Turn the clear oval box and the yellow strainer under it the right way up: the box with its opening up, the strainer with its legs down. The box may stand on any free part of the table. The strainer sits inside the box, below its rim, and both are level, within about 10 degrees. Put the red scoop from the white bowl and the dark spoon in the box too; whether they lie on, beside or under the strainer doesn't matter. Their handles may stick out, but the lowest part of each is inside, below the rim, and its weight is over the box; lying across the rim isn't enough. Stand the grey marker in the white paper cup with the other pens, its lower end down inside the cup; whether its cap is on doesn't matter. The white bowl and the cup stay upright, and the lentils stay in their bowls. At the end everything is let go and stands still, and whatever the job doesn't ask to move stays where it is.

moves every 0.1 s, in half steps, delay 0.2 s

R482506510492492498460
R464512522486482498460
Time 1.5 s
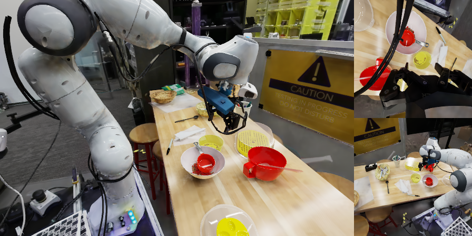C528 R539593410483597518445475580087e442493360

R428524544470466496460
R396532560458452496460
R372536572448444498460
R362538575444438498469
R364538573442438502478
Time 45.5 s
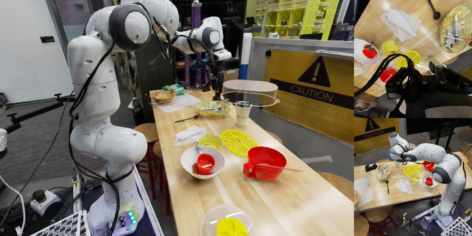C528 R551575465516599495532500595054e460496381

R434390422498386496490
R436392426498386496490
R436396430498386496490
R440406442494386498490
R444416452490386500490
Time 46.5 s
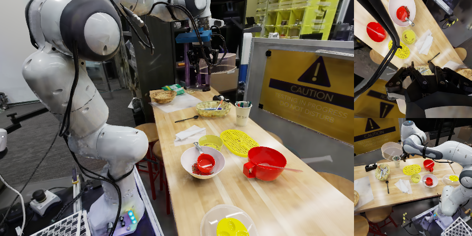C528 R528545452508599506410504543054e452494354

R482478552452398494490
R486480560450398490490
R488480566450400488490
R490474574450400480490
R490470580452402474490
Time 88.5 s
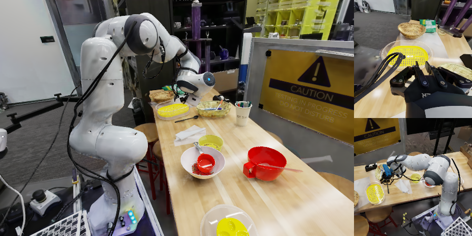C528 R509606517469561573591495542028e462501398

R496502502
R498504502
R500504502
R502502502
R504502502
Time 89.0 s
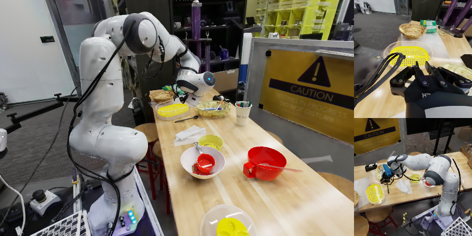C528 R508605517468561573590496543028e462501398

R504502502
R504502502
R502502502
R502502504
R502502504
R502502504
R502502504
R502502502
R502502502
R502502502
R504502500496490490500
R506504498492480482500
R508506494484460464500
R512506494480444452500
R516508492476432444500
R516510492474426442500
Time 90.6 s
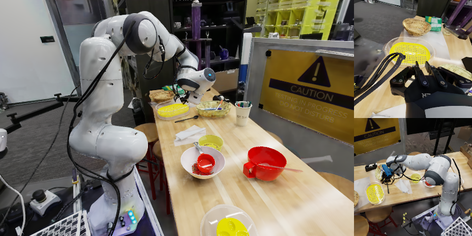C528 R509606515467570564581486557028e462501398

R518514488472420444500
R520516486472414448500
R524518482470410454500
R528520480468406458500
R532520478468412466500
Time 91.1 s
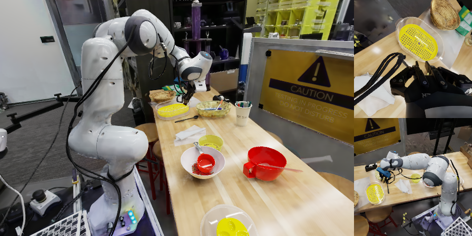C528 R511607512472590534537477590028e462503402

R532520478468416472500
R534528478472430480500
R534536478476442486500
R528554482484460492500
R520570486488472496500
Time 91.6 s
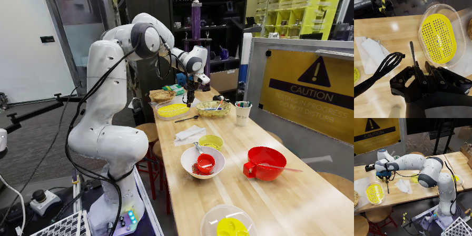C528 R515610508481598506488492599028e463508409

R514562490492482500500
R514548494496488500500
R514526500498492498500
R514510502500494498500
R514502502
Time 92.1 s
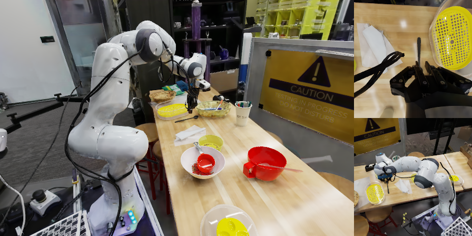C528 R515620506481598499478497598028e464512414

R512500502
R512502500
R510504500
R508504500
R504504500
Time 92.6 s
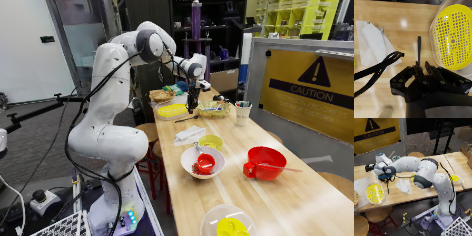C528 R517620506482598499477497597028e464512415

hold
hold
hold
hold
hold
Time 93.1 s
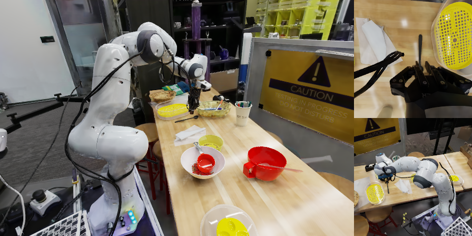C528 R517621506482598498476497597028e465513415

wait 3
R496516498
R494534498
R494550496
R494562496
R494552496
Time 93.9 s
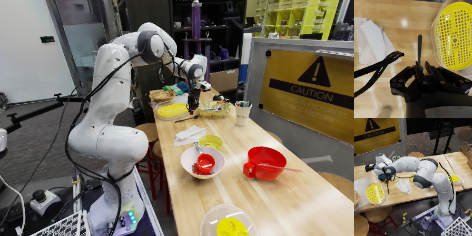C528 R517623506482598498476497597028e465513416

R494538498
R494520500
R496506500
R496500500
R496500500
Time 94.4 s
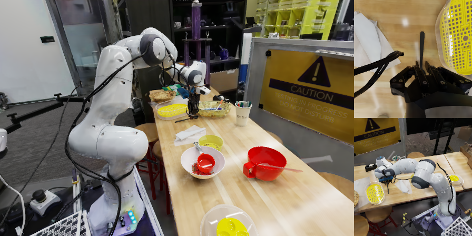C528 R517630506483599497476499597028e466516418

R494506500
R494514500
R492520500
R492526500
R494520500
R494514502
R494506502
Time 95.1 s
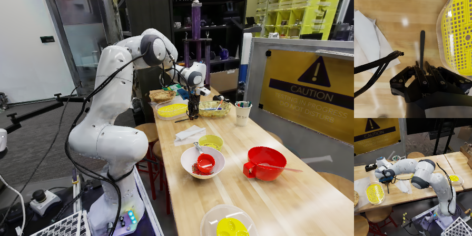C528 R517632506483599497475499597028e466516419

R494502502
R494502502504500504472
R494502502504500504472
R494502502504500504474
R494502500504502502483
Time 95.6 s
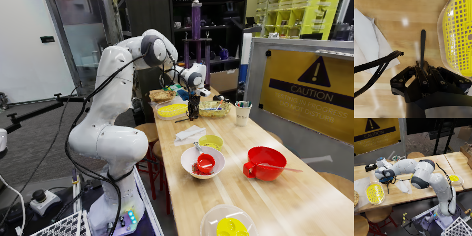C528 R517633506483599497475498597016e466516419

R496502498502502502490
R496502498500500502490
R496502496500500500490
R496502496
R496502496
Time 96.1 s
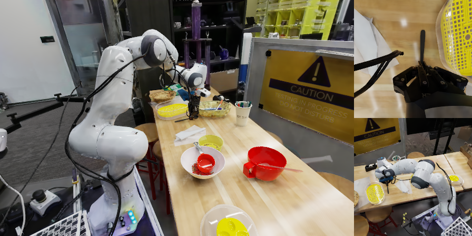C528 R517633507482598499476497597010e466516419

R496502496
R496502496
R496502496
R496502496
R496502496
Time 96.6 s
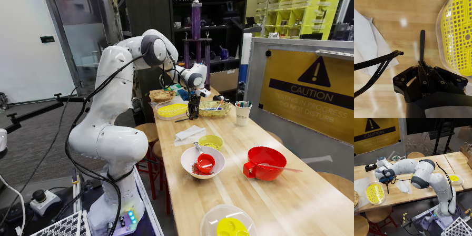C528 R517633507482598499476496597010e466516419

R496502496
R496502496
R498502498
R498502498
hold
R488490500
R478476504
R476442504
R480408506
R488372504
R498350498
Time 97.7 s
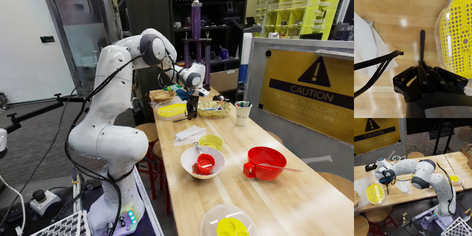C528 R513630508482598500474495596010e465514417

R494362500494500504490
R486384504492496506490
R470424534490492504490
R458456562490486500490
R450472594490480492490
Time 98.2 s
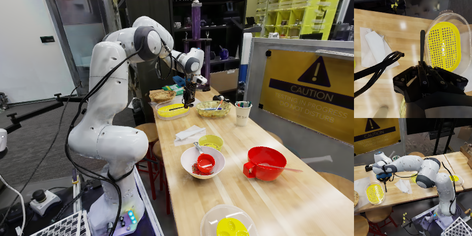C528 R508610509477597500471493596010e463510413

R452480614490478484490
R464498606490476484490
R476512590490478486490
R498544560490486490490
R514570536490492492490
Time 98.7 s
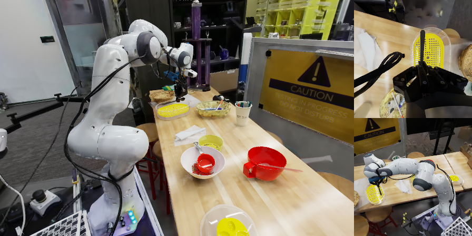C528 R495607525480598496456495590010e461515420

R524576520492496492490
R528570514496496492490
R526554516498498492490
R524540514500498494490
R520528512500500494490
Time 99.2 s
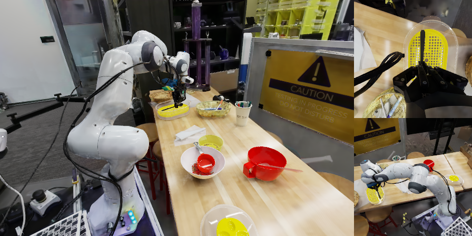C528 R494622528482598492453499588010e461522427

R520522512
R518512510
R518504510
R518498508500500496516
R518494508500500496516
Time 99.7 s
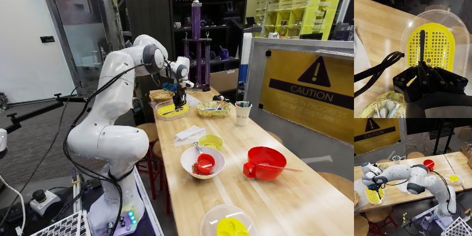C528 R494627528482598491453499588010e461525428

R518494508500500496516
R518494508500500496508
R516494508
R512494508
R508496508
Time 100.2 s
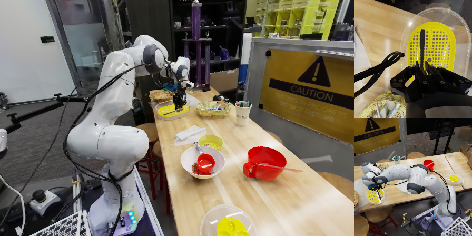C528 R495627528483598492453499588026e462525429

R504500506
hold
hold
hold
R498498496
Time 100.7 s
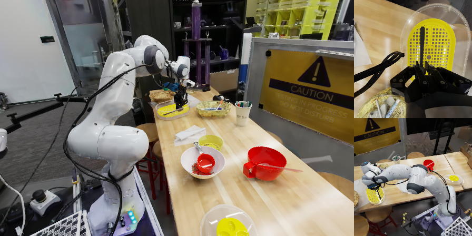C528 R497627529484598492452499588026e462526429

R496496496
R498494496
R498496496
R498498496
hold
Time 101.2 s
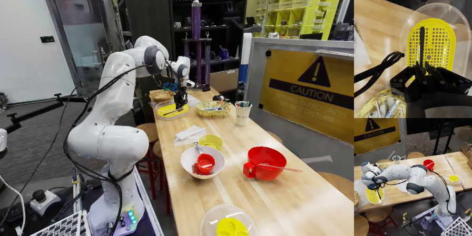C528 R496627529484598492453500588026e462526429

hold
R498472498
R498446500
R498408502
R498380502
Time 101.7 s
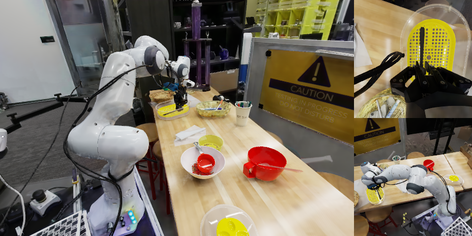C528 R496625529484598491453500588026e462525429

R502382478500508498509
R506396454500516498509
R516432402498536494507
R523462358496550494500
R525482318496562492500
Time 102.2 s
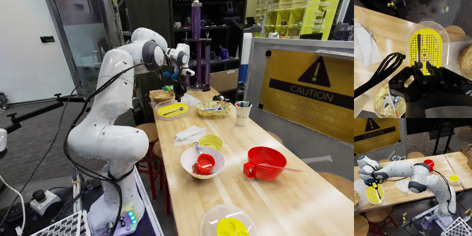C528 R498606527485599492460501591035e462518422

R521490300498568490500
R513492290500570490500
R505490288502570490500
R503490288504570492500
R503492292506572492500
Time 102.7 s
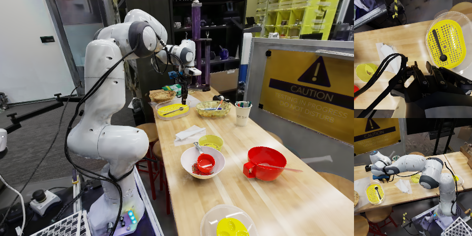C528 R508602496489599491501510600035e459503401

R503492296508572492500
R505494298508572492500
R505494302510572492500
R507494306510572492500
R507494310512572490500
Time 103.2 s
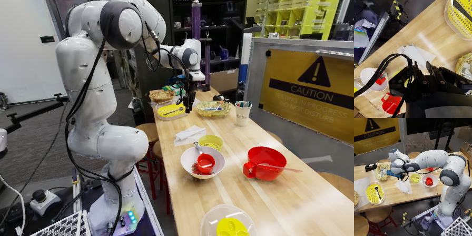C528 R514599460493599491547511588035e454494372

R507496314512572490500
R507496318514570490500
R507496322514570490500
R503508340514564492500
R499518356512558492500
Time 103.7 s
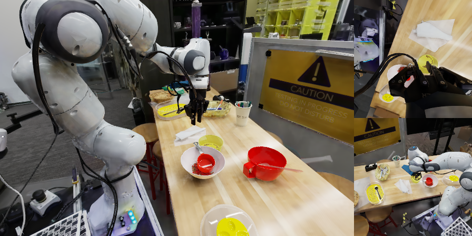C528 R521597424496600494582506557035e443495347

R492544402510540496500
R488564442510526496500
R488566480510514498500
R488560500508506498500
R492540508508502500500
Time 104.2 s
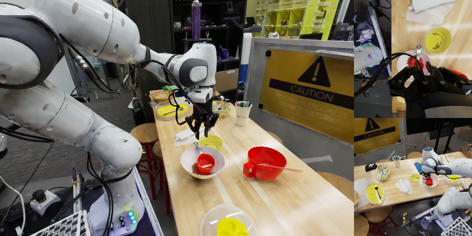C528 R522601403499600497594502533035e431499337

R496528510508500500500
R500520510508500500500
R500518510508500500500
R498516508508500500500
R498516508508500500500
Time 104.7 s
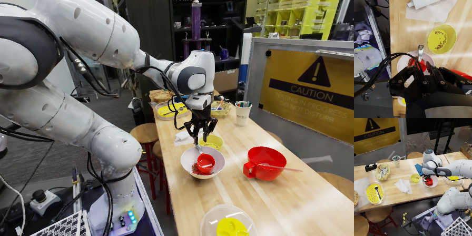C528 R521605403499600497595502532035e431499337

R498514508506500500500
R496510508
R496504506
R496500506
R498498506
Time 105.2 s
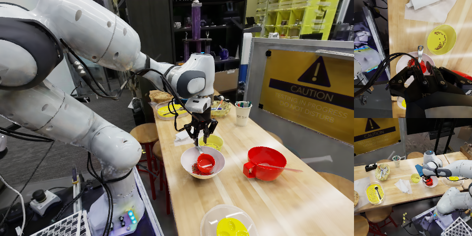C528 R521607403500600499595500531035e431499337

R498498504
R498498504
hold
hold
hold
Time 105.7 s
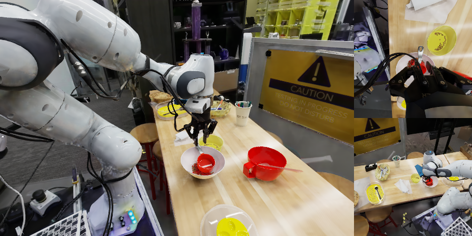C528 R521607404500600500595500532035e432499337

R496520500
R494542498500500502500
R492552498
R494554496
R500536498
R504520498
R506508498
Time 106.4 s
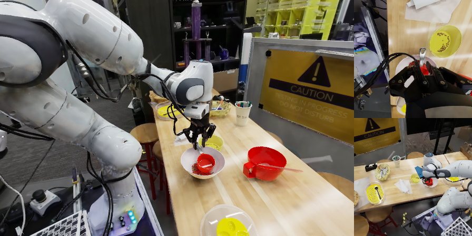C528 R520613404499600500595501531035e433498338

R506502498
R506508498
R506514498
R504520498
R502526496
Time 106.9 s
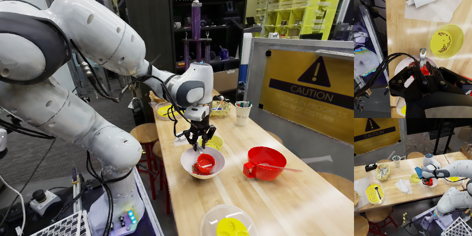C528 R520614404499600500595501531035e434497339

R502520496
R504514498500498500500
R504508498
R504506498
R502506498500498500465
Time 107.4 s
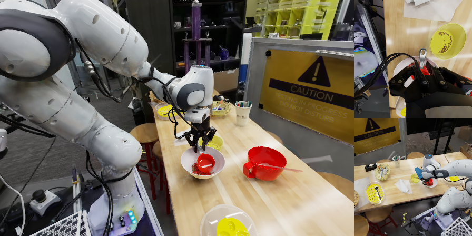C528 R521616404499600501595501531035e435497341

R500506496500498500465
R500506496500498500467
R500506496498498500477
R500504496498498500484
R500504496498498500485
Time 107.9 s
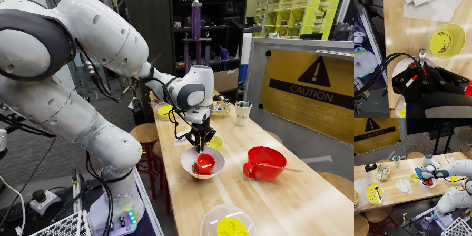C528 R521617404499600501595500531015e436497341

R500504496498500500485
R500504496
R500504496
R500504496
R500504496
R500504496
R500504496
R500504496
R500504496
R500504496
R500504496
R500504496
R500504496
R500478496
R500452496
R500418500498498500490
R498384506
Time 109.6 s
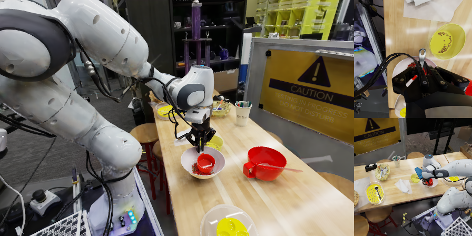C528 R521616404499600500595500532015e435497340

R486370542502484498490
R472370572502472496490
R454386614502456496490
R443400642502446496490
R439416662500440496490
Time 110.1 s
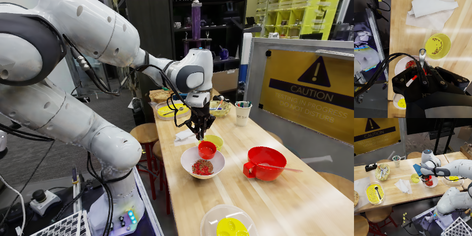C528 R520600412502600501590498543015e432498339

R439428668498438496490
R443444672496436496490
R445458676494434494490
R449474680494434494490
R451486686494434492490
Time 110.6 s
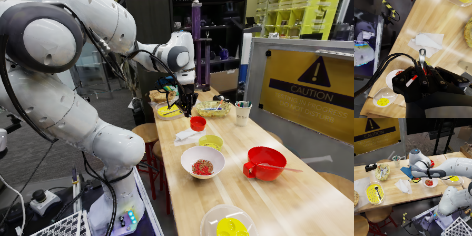C528 R508589443506600504566493575015e438496345

R451496690496434492490
R451504692496434492490
R451508694496434492490
R451508696496434492490
R449508698496434490490
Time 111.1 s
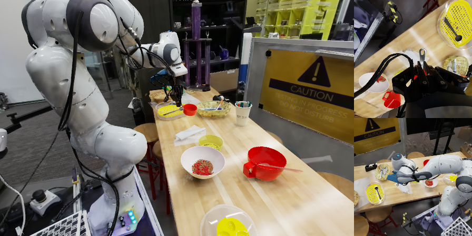C528 R498592474510599505527492596015e447493365

R449508698494432490490
R449510700494432488490
R451510700494434486490
R455512696494436484490
R455514692494438484490
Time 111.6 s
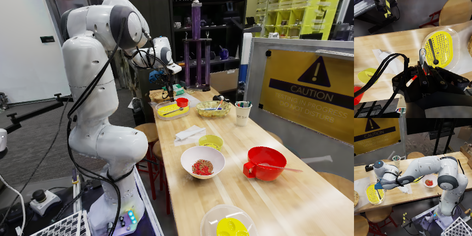C528 R488598507511599507484495599015e453498391

R465532656496450486490
R474550622496462488490
R486560576496478490490
R494562548498488492490
R498546530502494494490
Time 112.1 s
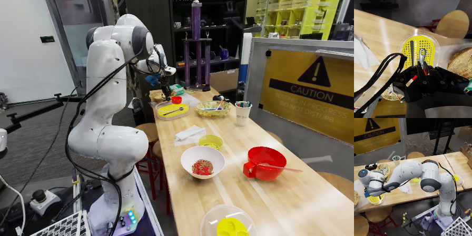C528 R481610532514599508455499589015e455508412

R496528522502496494490
R498508518502498494490
R498498514502498494490
R498490512502500494490
R498488512502500494490
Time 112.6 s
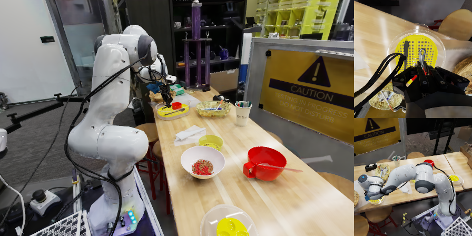C528 R481621534513599508453500588015e457513419

R498488512502500494520
R498486512502500494520
R498486512502500494520
R498482512504500494512
R498478512504500494500
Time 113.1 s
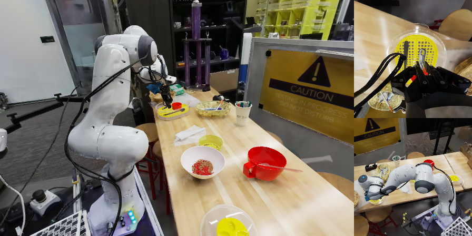C528 R481622534514599508452500588031e457513419

R496478508
R496484504
R496490498
R500494492
R502496490
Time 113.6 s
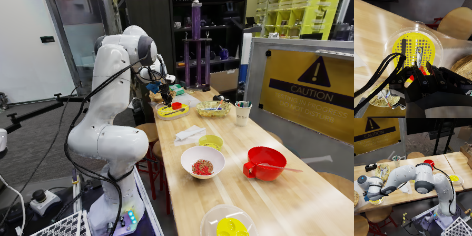C528 R480620537516598510452499588035e456514419

R502496490
R502498490
R498500490
R498502490
R498502490
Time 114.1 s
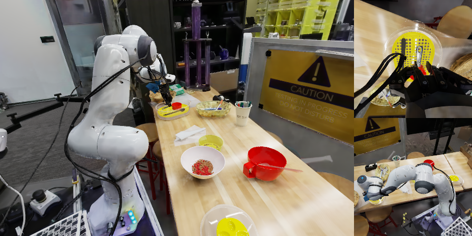C528 R481620537516598510452499588035e456513419

R498500492
R498500496
hold
hold
hold
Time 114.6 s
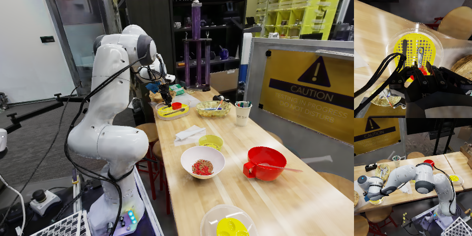C528 R480620535516598509452500588035e456513418

hold
R502478500
R502456500
R502422502500500500525
R500396504500500500525
R498378506500500502522
R496372508500498502514
R494388510500496504505
